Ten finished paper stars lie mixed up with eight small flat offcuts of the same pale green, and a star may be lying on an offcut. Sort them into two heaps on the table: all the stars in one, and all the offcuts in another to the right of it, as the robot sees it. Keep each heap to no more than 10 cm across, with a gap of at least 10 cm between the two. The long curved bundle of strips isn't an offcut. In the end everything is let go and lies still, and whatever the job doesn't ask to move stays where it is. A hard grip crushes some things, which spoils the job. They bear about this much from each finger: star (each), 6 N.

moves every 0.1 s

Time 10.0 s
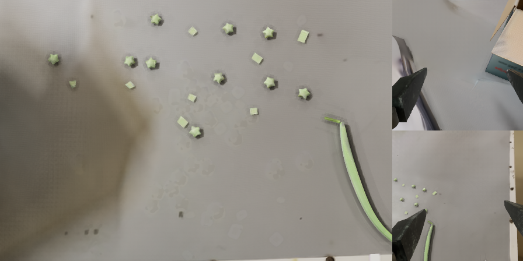C577 R565647287471558576594502534089e539610152 L307649295541560569586499450088e335606174

R493510502497501500460
R486521504495501499460
R477525507492501499460
R474526508489503499460
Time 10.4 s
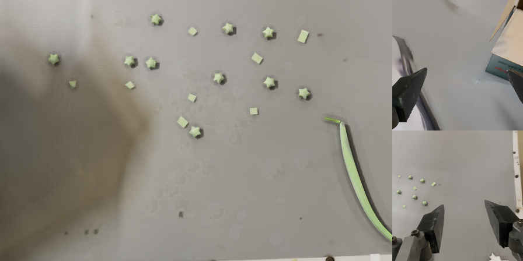C577 R560656288476566571595503530043e541610153 L307649295541560569586499450088e335606174

R472522509489502498471e515495505
R470520510490501498483e532479505
R469522508488501498495
R467526505486501498500
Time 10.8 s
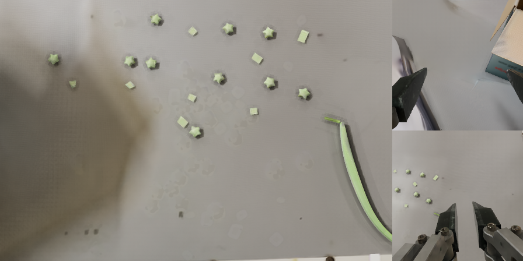C577 R550662294481575563597505523020e556599157 L307649295541560569586499450088e335606174

R477523496489498497500e560441526
R475522496489497497500e547459537
R475522503488502497500
R467522506487500497500
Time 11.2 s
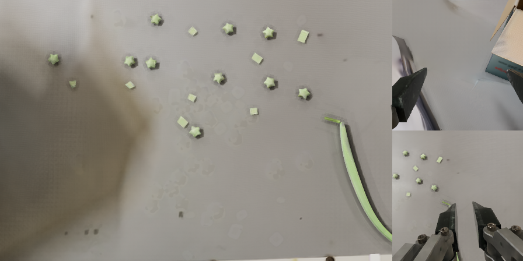C577 R540672295486586550598505519020e577581175 L307649295541560569586499450088e335606174

R478513504492499499500e530478550
R480512506493499498500e526476558
R476518506489502497500
R471519509488501496500
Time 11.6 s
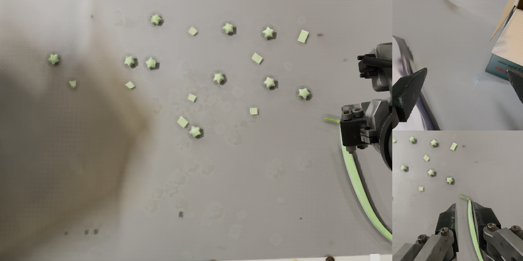C577 R530678296488592538598506516020e587573200 L307649295541560569586499450088e335606174

R488512507492500496500e500527531
R474513513492501499500e496534540
R470515516491502498500
R469517515489502497500e494520567
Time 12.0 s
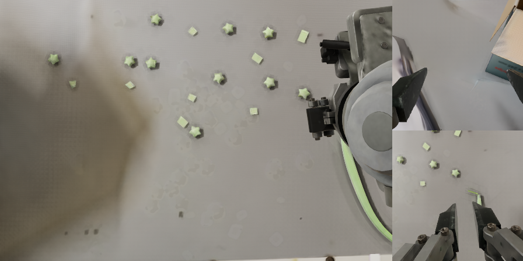C577 R523684298492596526599505512020e586583215 L307649295541560569586499450088e335606174

R467520516488502497500e488523573
R466522518487502496500e481525574
R477513517492500497500e486513552
R484509515495500498500
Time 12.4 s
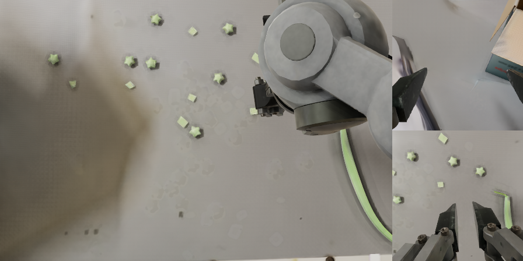C577 R512692301496599511600503509020e580591237 L307649295541560569586499450088e335606174

R487513508493502498500
R486510506496501500500
R490509506497501499500
R491512504495502499500e490499526
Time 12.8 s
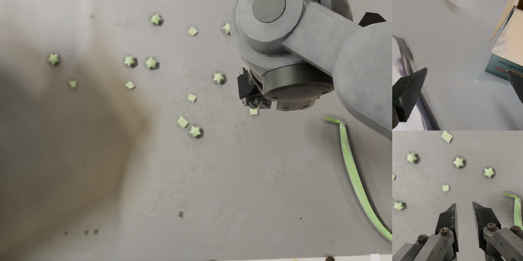C577 R509696303499600505600501507020e576595244 L307649295541560569586499450088e335606174

R491509503496501500500e493493524
R497506505
R495507504
R493507502
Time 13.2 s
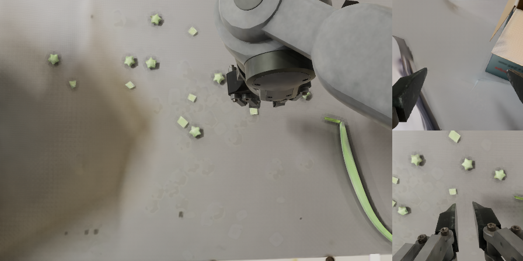C577 R506699304499600501600501506020e574594250 L307649295541560569586499450088e335606174

R495507501e497492513
R496507500e498489515
R499505502
R498503502
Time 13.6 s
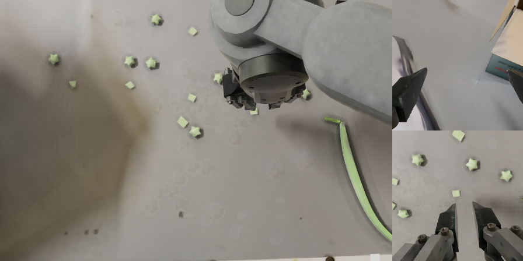C577 R505702304499600501600501506020e573592254 L307649295541560569586499450088e335606174

R497504501
R497505501e497493511
R497505501e497490513
R500502501
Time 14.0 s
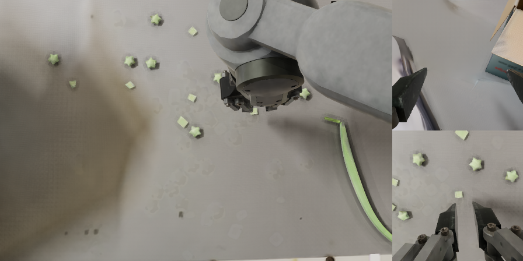C577 R504704304499600501600501506020e572590257 L307649295541560569586499450088e335606174

R499500502
hold
R498500501e499495505
Re499495505
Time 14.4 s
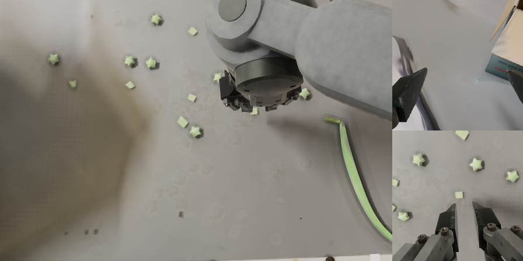C577 R504704304499600501600501506020e572589258 L307649295541560569586499450088e335606174

hold
hold
hold
hold
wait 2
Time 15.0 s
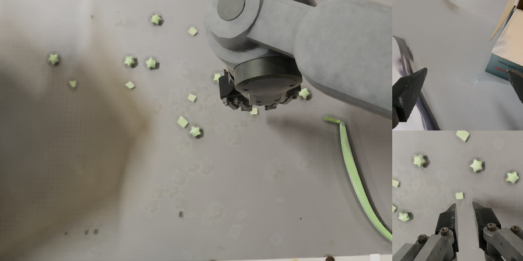C577 R503704304499600501600501506020e572588258 L307649295541560569586499450088e335606174

R499502500
R498504500
R498506500
R498507500e496495510
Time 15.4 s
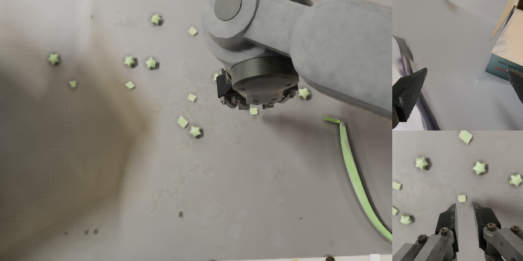C577 R502705305498600501600502506020e571589259 L307649295541560569586499450088e335606174

R498507498e495493512
R501504500
R501504501
R501505500
